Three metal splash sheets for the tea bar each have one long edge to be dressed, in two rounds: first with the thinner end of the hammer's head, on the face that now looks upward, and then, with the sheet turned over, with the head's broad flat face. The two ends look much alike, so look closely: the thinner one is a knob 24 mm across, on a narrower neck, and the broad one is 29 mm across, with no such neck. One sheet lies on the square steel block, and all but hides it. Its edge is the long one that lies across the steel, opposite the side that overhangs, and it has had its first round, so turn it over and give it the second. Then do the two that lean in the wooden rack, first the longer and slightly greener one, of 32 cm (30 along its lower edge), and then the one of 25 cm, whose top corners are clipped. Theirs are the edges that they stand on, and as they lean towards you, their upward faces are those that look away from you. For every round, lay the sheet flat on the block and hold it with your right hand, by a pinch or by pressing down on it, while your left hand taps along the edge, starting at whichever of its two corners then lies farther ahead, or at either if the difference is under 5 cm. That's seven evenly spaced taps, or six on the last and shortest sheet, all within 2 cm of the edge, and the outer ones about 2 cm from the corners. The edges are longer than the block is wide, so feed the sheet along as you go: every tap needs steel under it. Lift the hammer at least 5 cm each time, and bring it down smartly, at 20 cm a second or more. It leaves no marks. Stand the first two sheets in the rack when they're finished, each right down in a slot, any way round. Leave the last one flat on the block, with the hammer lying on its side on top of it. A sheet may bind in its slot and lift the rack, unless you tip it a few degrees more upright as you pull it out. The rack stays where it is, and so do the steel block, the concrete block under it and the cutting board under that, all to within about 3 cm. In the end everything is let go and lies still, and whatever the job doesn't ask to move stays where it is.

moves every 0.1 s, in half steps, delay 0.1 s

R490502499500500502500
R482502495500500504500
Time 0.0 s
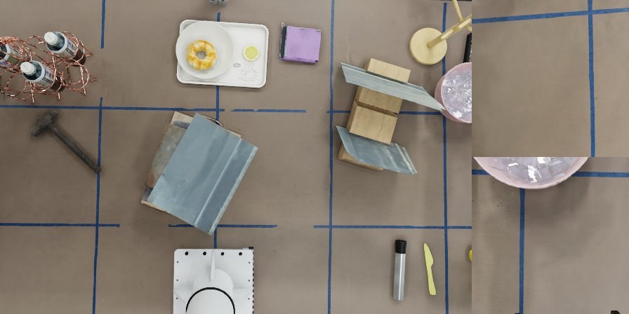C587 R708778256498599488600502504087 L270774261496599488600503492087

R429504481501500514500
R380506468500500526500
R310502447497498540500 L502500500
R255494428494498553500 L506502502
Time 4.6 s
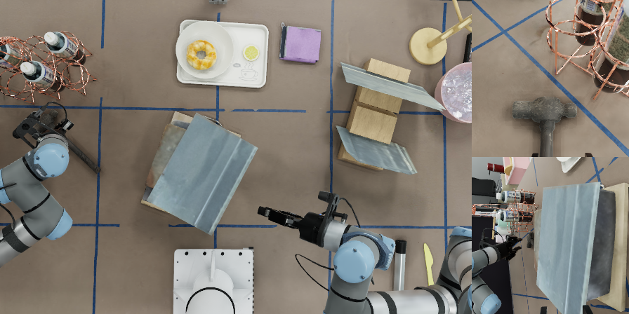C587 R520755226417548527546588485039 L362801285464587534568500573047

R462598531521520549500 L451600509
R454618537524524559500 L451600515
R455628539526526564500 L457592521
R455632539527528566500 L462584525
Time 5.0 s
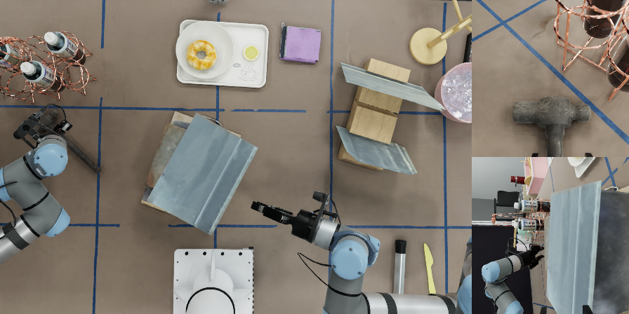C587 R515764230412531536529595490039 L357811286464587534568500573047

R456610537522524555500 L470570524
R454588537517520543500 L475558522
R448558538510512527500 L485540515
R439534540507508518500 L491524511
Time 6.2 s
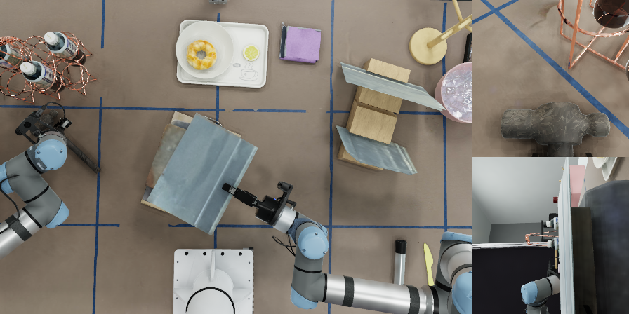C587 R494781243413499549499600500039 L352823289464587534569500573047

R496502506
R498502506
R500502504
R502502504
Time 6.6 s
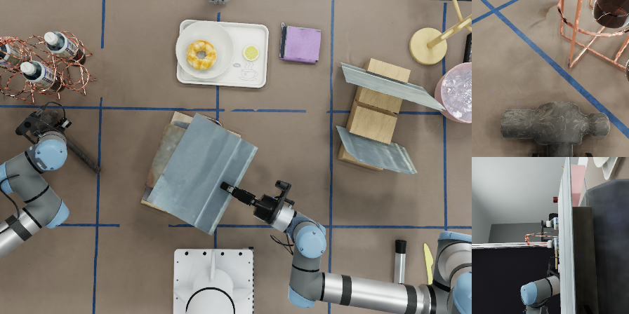C587 R493781243413499549499600500039 L352823289464587534569500573047

hold
hold
hold
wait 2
R500500498500500500461 L500500498498500502460
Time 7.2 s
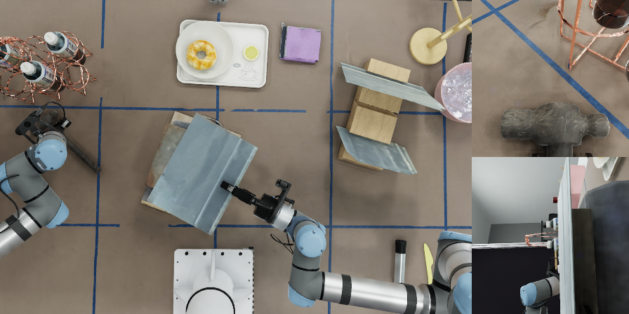C587 R493781244413499549499600500039 L352822289464587534568500573047

R500500500500500500461 L500502498498500502460
R500500498500500500461 L500500500498500502460
L502500500
R500500498500500500477 L502500500500500500466
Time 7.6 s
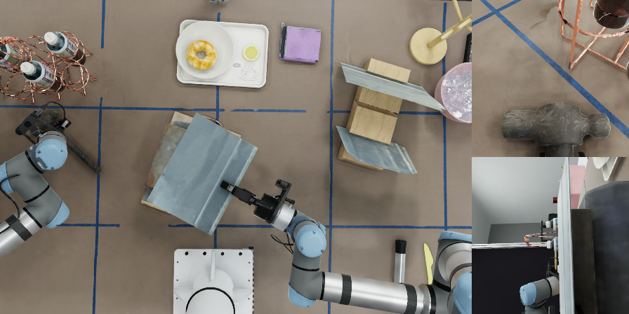C587 R493781244413499549499600500015 L352822289463587533568501573028

R498500498500500500493 L502500500500500500478
R498494500 L502498500500500498478
R498490500 L502496500500500498478
R495466512497500492500 L502480500
R494442524493500486496 L500466500
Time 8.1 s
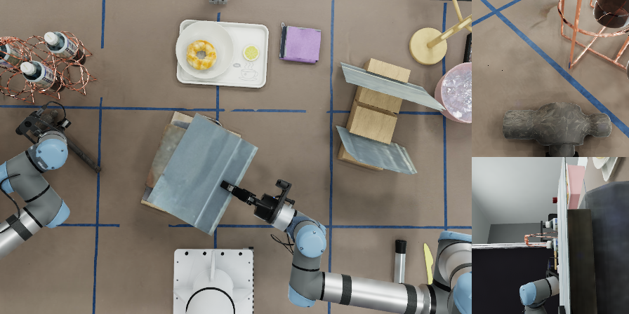C587 R493781244413500549499600500004 L352822289463587533568501573022

R488400555484500469496 L500438502
R484364583475500454496 L498416500
R479340604467502434496 L506394498502504494490
R486362589470504442496 L506412498502504494490
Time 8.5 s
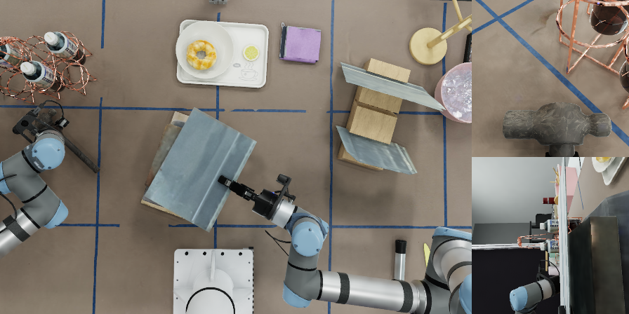C587 R491769251414516548514599493004 L353815289464587533569501573022

R489348599467506428496 L512400495503508490490
R489332605474504412496 L527386490503514480490
R488312615481498393496 L543368487504520470490
R491300605494478374496 L565358480505530456490
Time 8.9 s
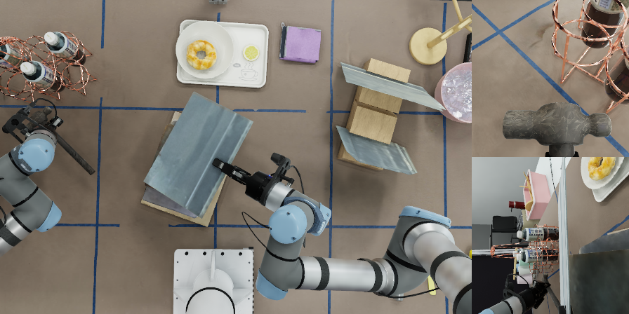C587 R489755261422542546539591483004 L354804288469589535571497571022

R496288590501456360496 L583354476506538445490
R502298562507426359496 L598364469508544435490
R506316534505404365496 L610374465507550427490
R507358512510384387496 L618384462509554423490
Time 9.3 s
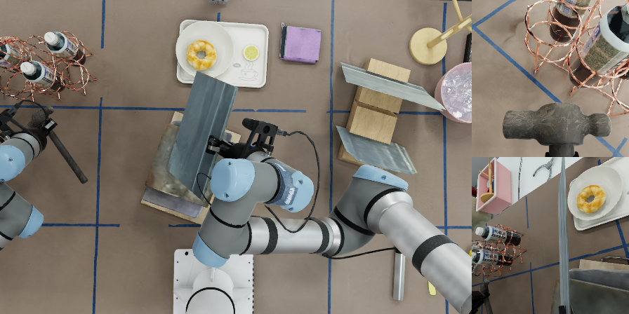C587 R487732274454582534587550497004 L365786285498592539578477558022

R506398500516370405496 L622392460509556419490
R504434496523360426496 L623398458509556419490
R502458498530350442496 L619404456509556419490
R500476498535344452496 L619404454509556419490
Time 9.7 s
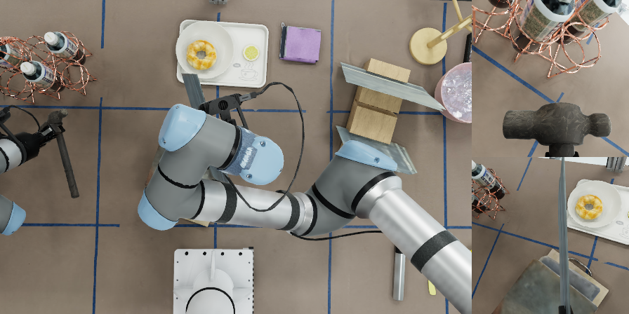C587 R488722274472593522590517539004 L379775282533586539577452541022

R500484500537342459496 L619404454508558417490
R500490502542340465496 L617404452508558417490
R500494502546340471496 L617404452508558417490
R498510502561340484496 L613406450509556419490
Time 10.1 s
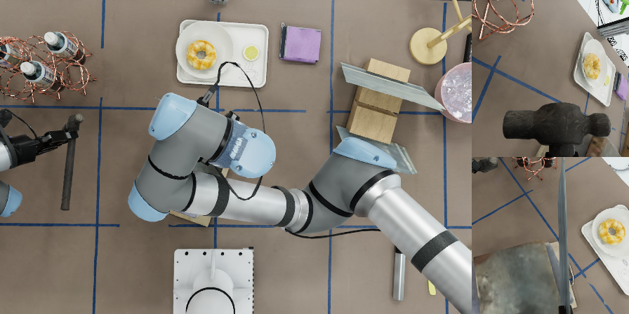C587 R488720274476595520541492591004 L396762276572564528560423520022

R496528504574338497496 L611408452509556419490
R496570504595342512496 L603414455507552425490
R494604500612344527496 L597420457505550429490
R495640490623362540496 L584434462504544440490
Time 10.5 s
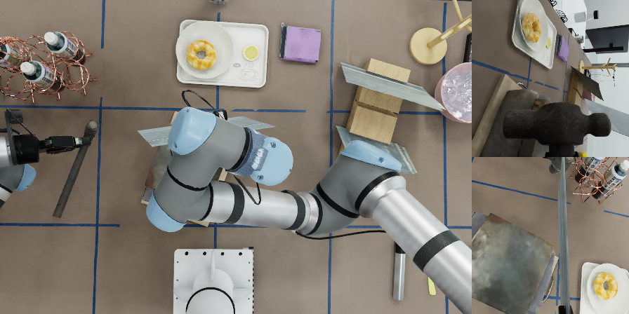C587 R488724275463589526485466593004 L408752272591539514538408508022

R497664478628380552496 L572444467505536450490
R502678440621410566496 L569460479503526462490
R506682407607432575496 L569472489502518472490
R510638409577456565496 L554484496501512482490
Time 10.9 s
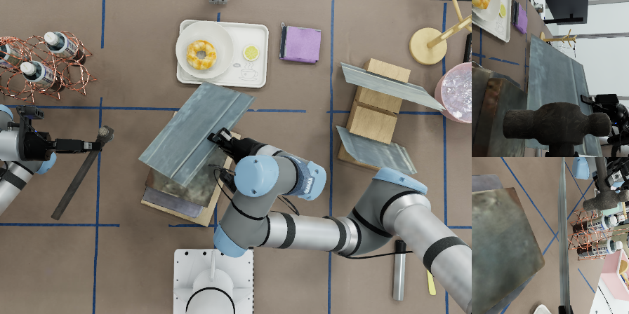C587 R487745273430561537457423547004 L418745268598518499518402501022

R517638373563468570496 L583494506501506490490
R521644342555474574496 L611502517500504494490
R521614364540482561496 L597504515
R524604356532486554496 L634508525
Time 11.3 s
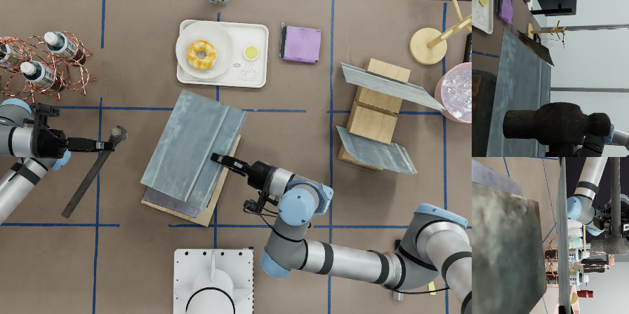C587 R487763261411528537476404515004 L427744268599512495512401500022

R526600350525488546496 L662512531
R523584368518492535496 L691516537
R520568386512494523496 L713518542
R515550421507498514496 L697516537
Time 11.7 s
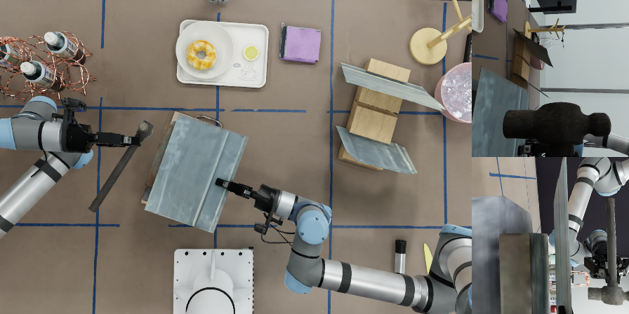C587 R490775244406505533496400502004 L445745272599512494512401500022

R509538451505498508496 L677514532
R504526474 L630510523
R503520488 L591506516
R502512494 L555504510
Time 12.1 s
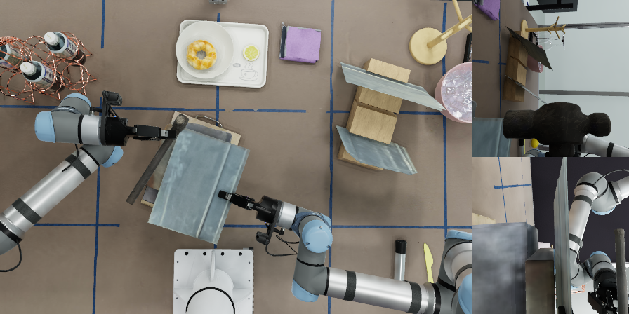C587 R491780236405500533500400500004 L466747276599512494512401500022

R500508498 L530502506
R500504498 L516502503
L508500501
L504500500
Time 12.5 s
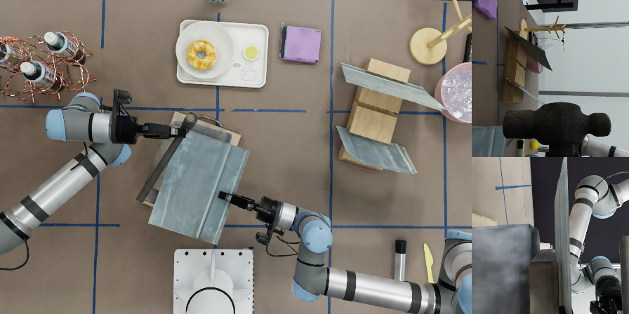C587 R491781236405499532500400500004 L471748277599512494512401500022

hold
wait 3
L479540489504500502490
L460580479506500504490
L419662453506500504490
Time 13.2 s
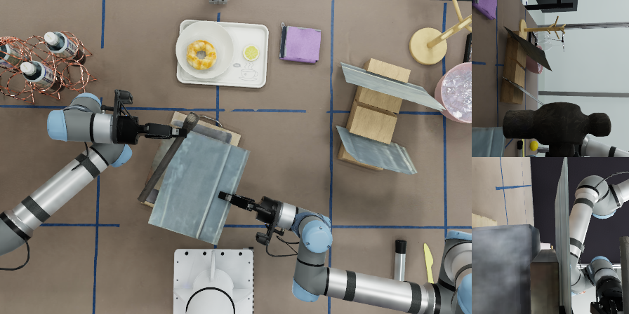C587 R491781236405499532500400500004 L471750276599512495512401500022

L385734430506500504490
L452592471
L527430520
L550348497
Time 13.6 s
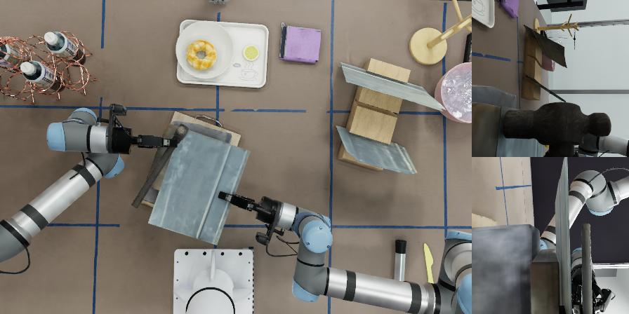C587 R491781236405500532500400500004 L463767271599513495513401497022

L547320459
L506410435
L463516424
L414636420
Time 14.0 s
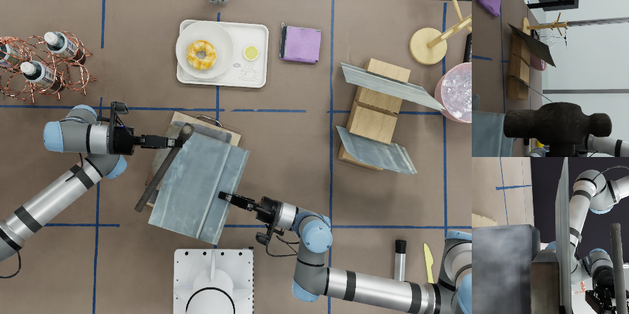C587 R491781236405500532500400500004 L468751269599513495513401497022

L382728416
L449592463
L527430510
L549348489
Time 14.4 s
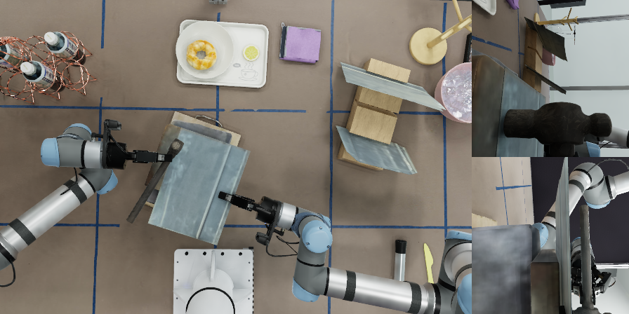C587 R491781236405500532500400500004 L459767261599513495513401497022

L549320453
L506412435
L463516428
L417638427
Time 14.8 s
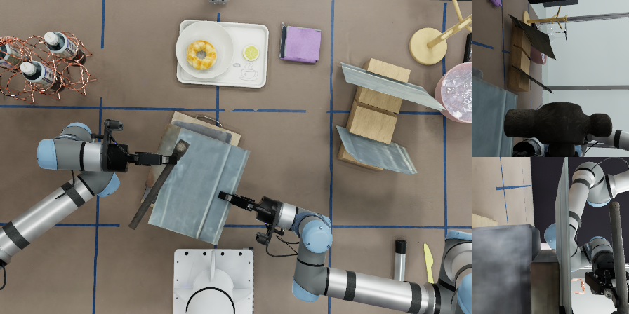C587 R491781235405500532500400500004 L464750257599514495513401497022

L383726428
L450592467
L525430508
L549348483
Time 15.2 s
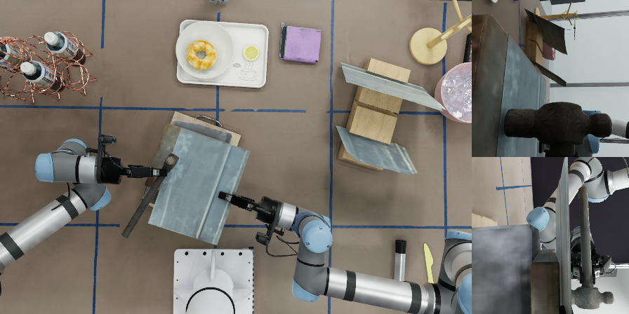C587 R491781235405500532500400500004 L456767251599514495513401497022

L547320447
L505412431
L463516428
L417638431
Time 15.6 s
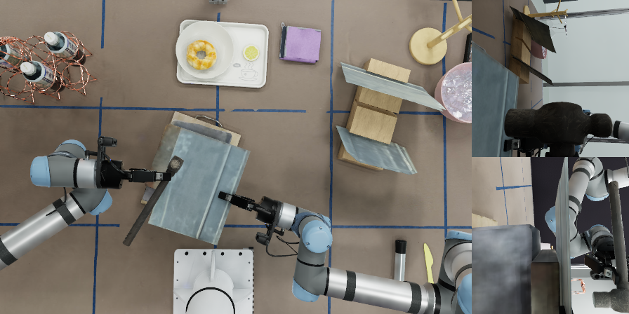C587 R491781235405500532500400500004 L460750246599514495513401497022

L385726436
L450592471
L526428504
R500496500 L554360522
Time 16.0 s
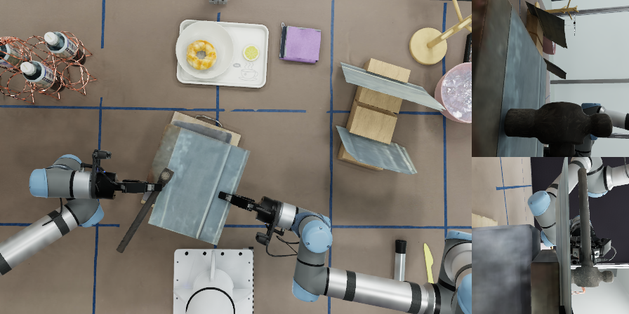C587 R491781235405500532500400500004 L452767240599514495513401497022

R500494500 L558346528
R505488512 L547384543
R507484522 L536428554
R517486551 L535458572
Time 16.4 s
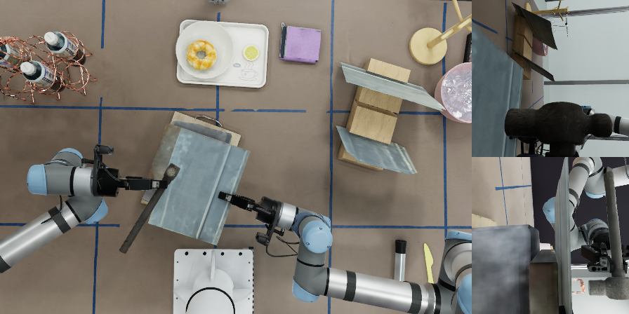C587 R491780236405500532500400500004 L459750245599514495513401497022

R527490576 L538476586
R535494600 L534490584
R540498616 L529494576
R538498614 L520496555
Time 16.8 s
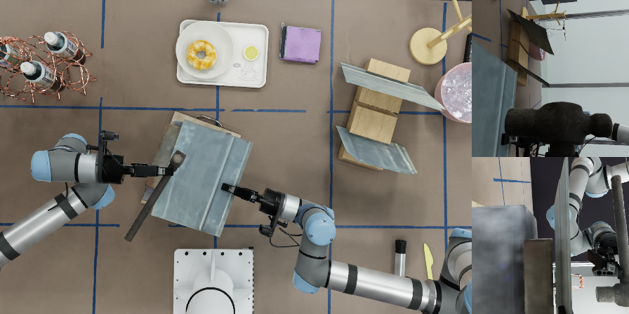C587 R495779245405500532500400500004 L464747254599514495514401497022

R537500608 L513498537
R528504582 L505498522
R520510559 L503498512
R512514535 L500498506
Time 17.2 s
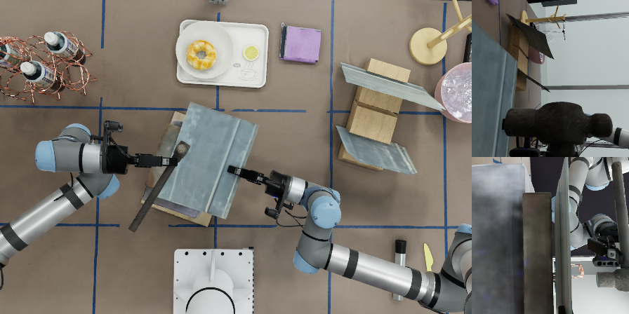C587 R499780257405500532500400500004 L466747258599514495514401497022

R505514520 L498498504
R503512512
R500508506
R500506504
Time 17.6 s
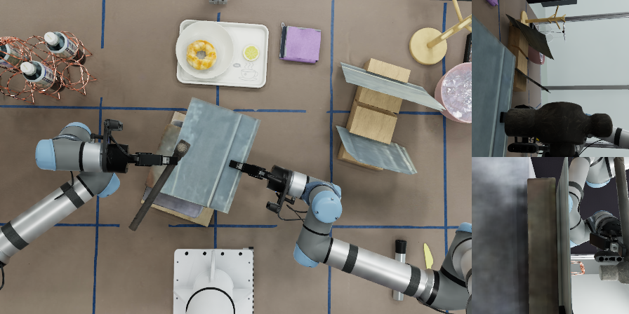C587 R500781259405500532500400500004 L466747259599514495514401497022

R500504502
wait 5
L479542483496500502490
L458584469492500507490
L418668449492500507490
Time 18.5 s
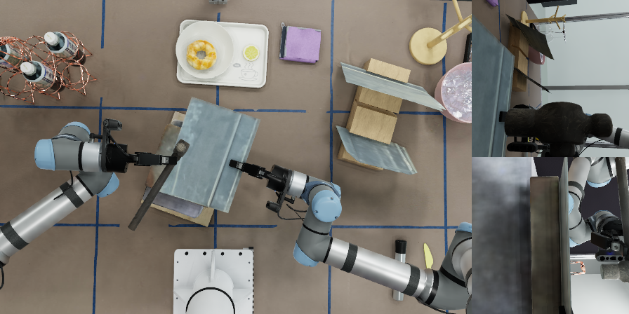C587 R500782259405500532500400500004 L465748258599514495514401497022

L385738436494500504490
L454596471
L533432510
L555350482
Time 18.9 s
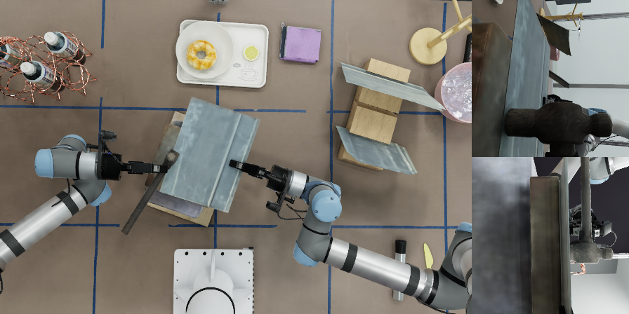C587 R500782259405500532500400500004 L456767253599516495516401500022

L552322444
L509414429
L465516426
L419638429
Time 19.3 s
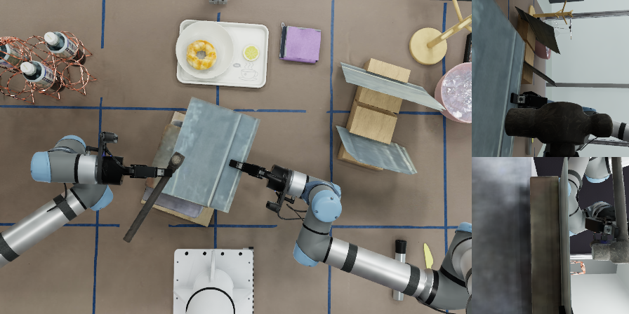C587 R500782259405500532500400500004 L461750248599516495516401500022

L383728434
L452594469
L528432504
L553350476
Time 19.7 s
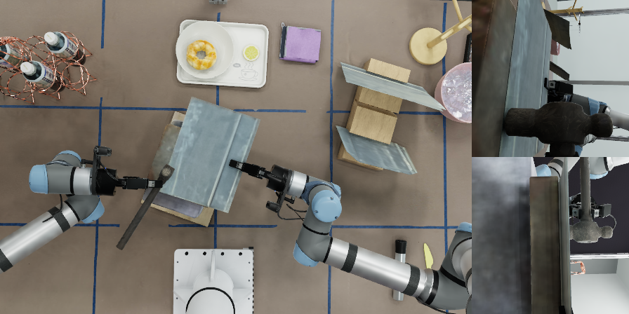C587 R500781259405500532500400500004 L453767243599516495516401500022

L552322440
L509414429
L467516428
L419638435
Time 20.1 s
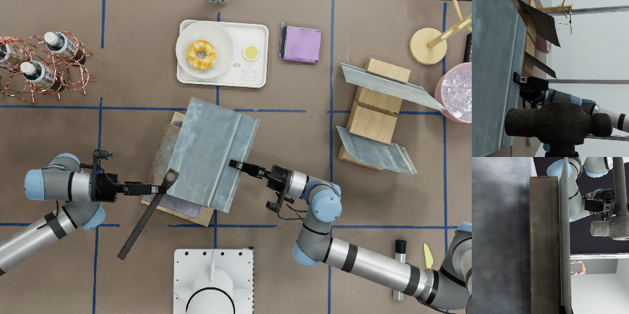C587 R500781259405500532500400500004 L458751238599516495516401500022

L386728442
L452594473
L528432502
L555374512
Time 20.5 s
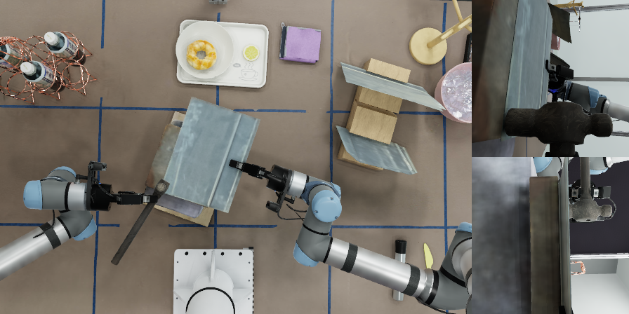C587 R500781259405500532500400500004 L449767232599516495516401500022

L557372514
L537412512
L518452505
L508480501
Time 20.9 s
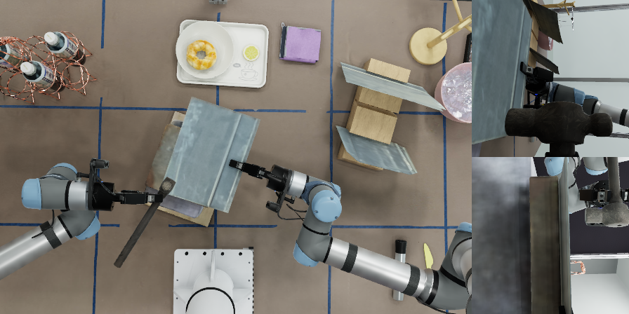C587 R500781259405500532500400500004 L455752234599516495516401500022

hold
L496512498
L494518498
L494518498
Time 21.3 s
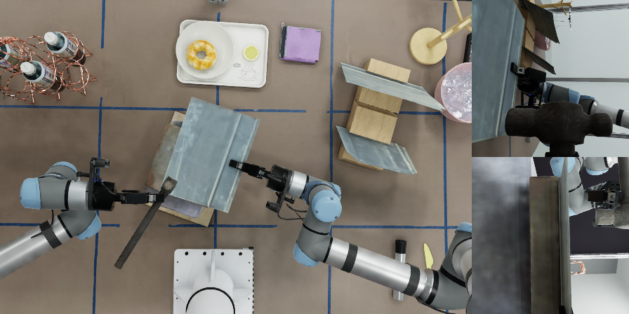C587 R500781259405500532500400500004 L457749234599516495516401500022

L496516498
L498512498
L498506498
hold
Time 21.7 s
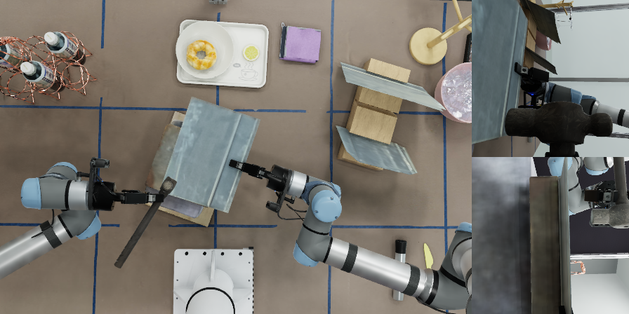C587 R500781259405500532500400500004 L456751234599516495516401500022

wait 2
L502496502
L502496502
L502490502
L500484502
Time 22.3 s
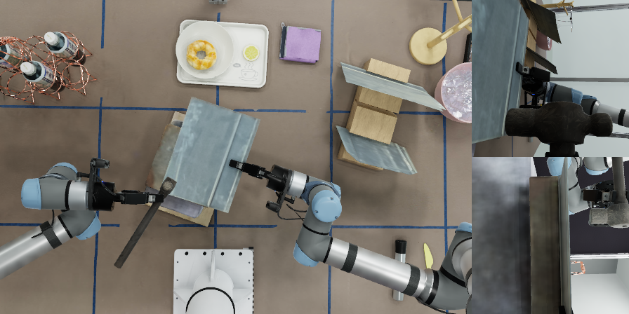C587 R500781259405499532500400500004 L456751234599516495516401500022

R500500500 L491464511
R500498500 L479448519
R506496502500502500496 L447440546
R510492501500504500496 L419436570500500502490
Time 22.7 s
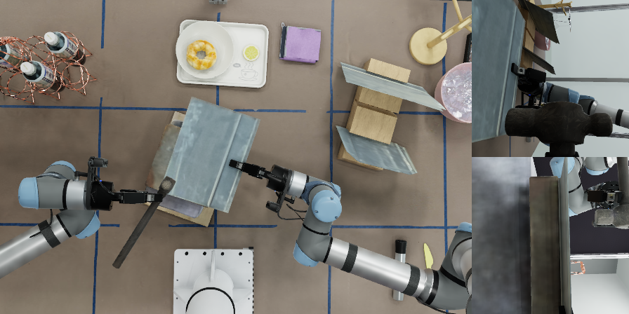C587 R500781259405499532500400500004 L455748235599516495516401500022

R528482504500514500496 L388450596
R544474505500522500496 L367464613
R571466507500536500496 L354482626502500504490
R595460510500548500496 L346490631
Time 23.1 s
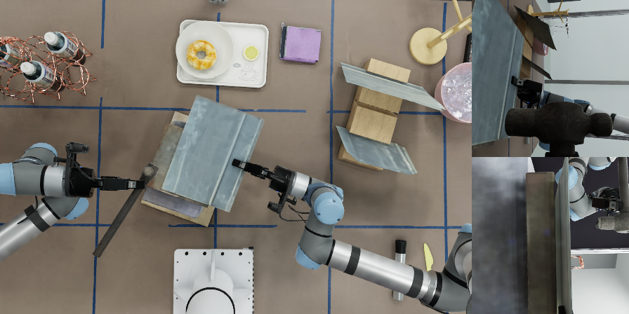C587 R504779260408500538500400500004 L442741247599516495516401500022

R617454512498560498496 L356496622
R633450513496568496496 L367498611
R643450514491572489496 L401500585
R651450516487574485496 L430500559
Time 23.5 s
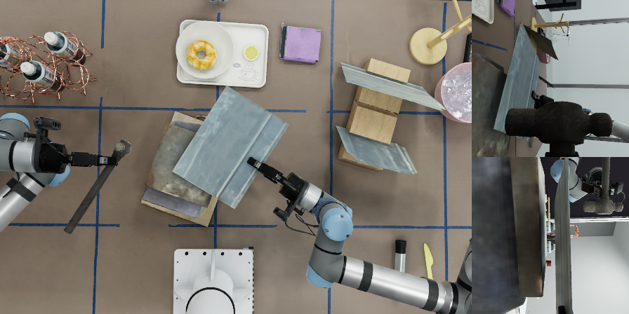C587 R517774262420501560499400501004 L425740261598517495517402499022

R655452516476576478496 L456500537
R657454515470576474496 L475500522
R659456515462576472496 L487502511
R660456517458576475496 L492502507
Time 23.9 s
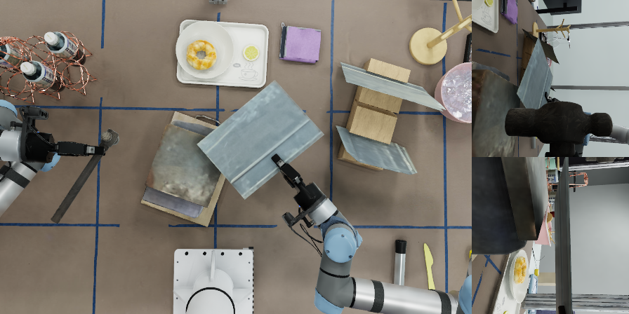C587 R536769264444516581492401513004 L420740265598518495518402499022

R660454521454576477496 L496502504
R660454525452578479496
R660456529449578483496
R663458535447580488496
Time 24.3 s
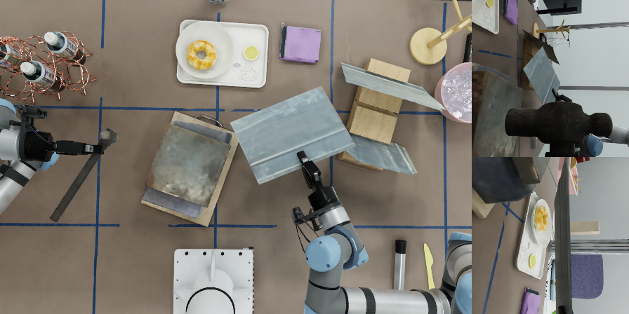C587 R554766267472536589490407535004 L420741266598518495518402499022

R665466537445582492496
R665476537444582496496
R665486533444576500496
R662496531444570504496
